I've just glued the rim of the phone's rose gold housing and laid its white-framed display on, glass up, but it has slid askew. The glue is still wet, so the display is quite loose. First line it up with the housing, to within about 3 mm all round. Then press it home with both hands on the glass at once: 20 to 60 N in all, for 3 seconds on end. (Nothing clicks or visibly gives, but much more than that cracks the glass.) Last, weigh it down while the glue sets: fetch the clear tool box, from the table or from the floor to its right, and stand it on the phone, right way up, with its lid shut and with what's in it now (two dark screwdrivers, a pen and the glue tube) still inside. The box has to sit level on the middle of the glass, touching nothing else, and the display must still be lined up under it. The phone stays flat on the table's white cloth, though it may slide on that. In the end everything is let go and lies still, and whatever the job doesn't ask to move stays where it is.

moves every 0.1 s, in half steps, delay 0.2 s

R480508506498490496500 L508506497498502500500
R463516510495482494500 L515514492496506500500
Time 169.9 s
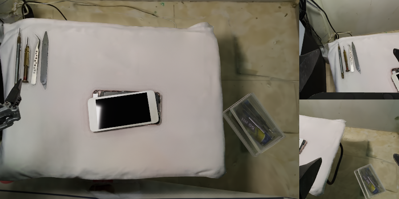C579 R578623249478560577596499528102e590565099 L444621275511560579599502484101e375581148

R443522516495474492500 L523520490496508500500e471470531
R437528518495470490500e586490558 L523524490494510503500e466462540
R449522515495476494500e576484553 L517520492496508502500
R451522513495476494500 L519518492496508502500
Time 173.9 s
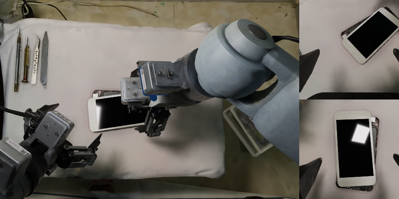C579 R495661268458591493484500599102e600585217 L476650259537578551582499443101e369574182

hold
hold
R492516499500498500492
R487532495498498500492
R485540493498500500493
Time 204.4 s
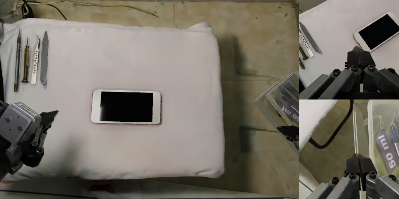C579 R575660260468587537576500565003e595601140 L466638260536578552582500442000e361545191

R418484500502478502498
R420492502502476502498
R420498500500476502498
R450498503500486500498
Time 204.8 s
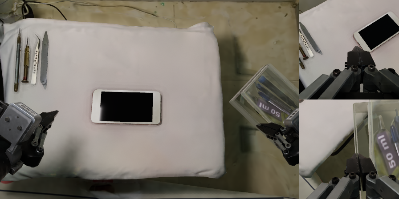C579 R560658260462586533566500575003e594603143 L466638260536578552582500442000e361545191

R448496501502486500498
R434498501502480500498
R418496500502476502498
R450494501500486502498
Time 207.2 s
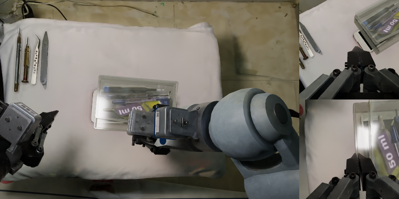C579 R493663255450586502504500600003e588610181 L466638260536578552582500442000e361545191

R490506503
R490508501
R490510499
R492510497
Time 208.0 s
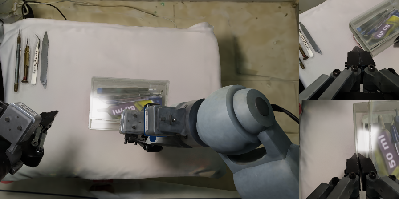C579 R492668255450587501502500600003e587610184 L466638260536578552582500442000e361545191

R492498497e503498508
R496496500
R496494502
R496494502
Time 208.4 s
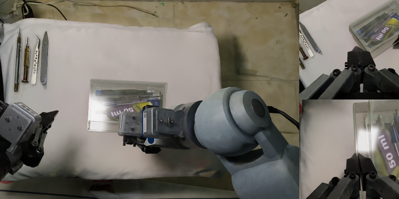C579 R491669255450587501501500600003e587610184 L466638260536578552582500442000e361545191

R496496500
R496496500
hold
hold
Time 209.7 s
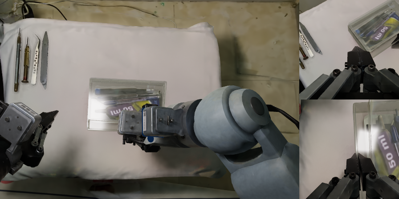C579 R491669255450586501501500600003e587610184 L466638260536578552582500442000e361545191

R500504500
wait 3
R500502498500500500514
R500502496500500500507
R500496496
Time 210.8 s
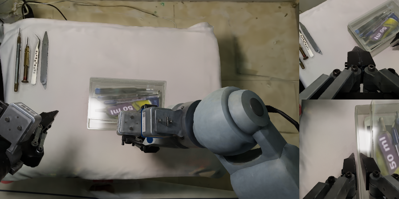C579 R490668254449586500501500600010e587609184 L466638260536578552582500442000e361545191

R504452504
R515436505
R524420504
R543410508
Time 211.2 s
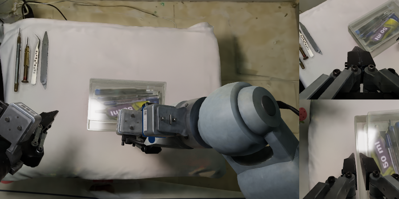C579 R491658254449586500501501600009e589608186 L466638260536578552582500442000e361545191

R549408503
R537448504
R519484506
hold
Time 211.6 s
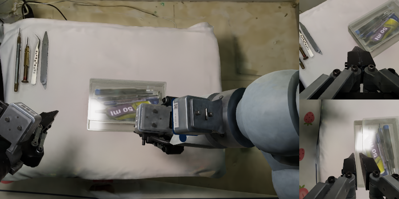C579 R500643255448586501500499600009e592606186 L466638260536578552582500442000e361545191

hold
hold
hold
hold
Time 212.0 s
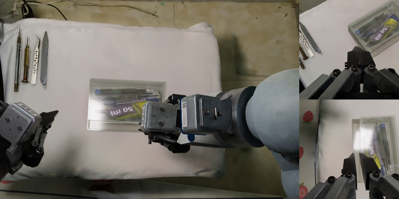C579 R499643255448585501500499600009e594606187 L466638260536578552582500442000e361545191

hold
hold
hold
hold
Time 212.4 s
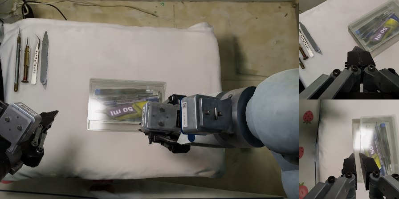C579 R500643255448586501500499600009e594606187 L466638260536578552582500442000e361545191

hold
hold
hold
hold
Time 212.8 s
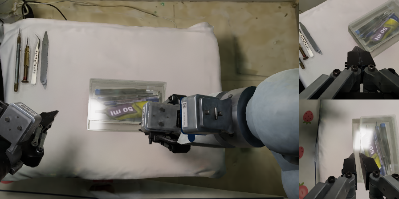C579 R500643255448586501500499600009e594606187 L466638260536578552582500442000e361545191

done
